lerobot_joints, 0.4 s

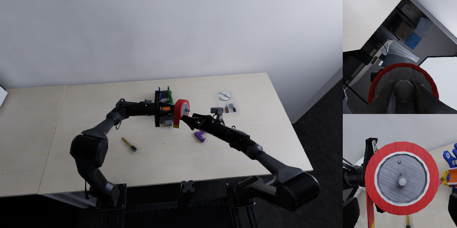R joints 23 69 -31 -57 -36 91, 270 -65 285, 59 79 -16, 51 -52 -68, 98. L joints -14 99 -61 -93 65 -12, 326 11 273, 15 -97 -21, 69 -5 72, 19. Camera -173 20 1005, 54 0 -84, -2 -100 -1
{"right_j1.pos": 23.2, "right_j2.pos": 69.0, "right_j3.pos": -30.6, "right_j4.pos": -57.0, "right_j5.pos": -36.3, "right_j6.pos": 90.6, "right_grip.pos": 98, "left_j1.pos": -14.4, "left_j2.pos": 99.5, "left_j3.pos": -61.2, "left_j4.pos": -92.6, "left_j5.pos": 64.8, "left_j6.pos": -12.3, "left_grip.pos": 19}

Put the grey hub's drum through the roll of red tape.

{"right_j1.pos": 22.5, "right_j2.pos": 68.0, "right_j3.pos": -30.6, "right_j4.pos": -58.2, "right_j5.pos": -36.3, "right_j6.pos": 91.9, "right_grip.pos": 98, "left_j1.pos": -14.4, "left_j2.pos": 99.5, "left_j3.pos": -61.2, "left_j4.pos": -92.6, "left_j5.pos": 64.8, "left_j6.pos": -12.3, "left_grip.pos": 0}
